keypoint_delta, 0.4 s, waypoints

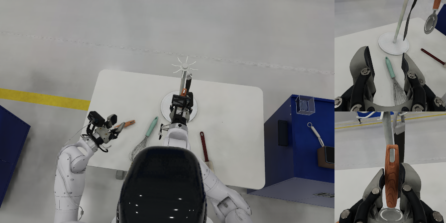R 66 938 485, 14 16 98, 98 9 -16, 22. L -208 1012 408, 68 15 71, 73 -16 -67, 45. Camera 1292, 0 91 41, 100 0 0

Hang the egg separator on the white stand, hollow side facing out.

R473496526545480495501472499 L484504492490505517475490516
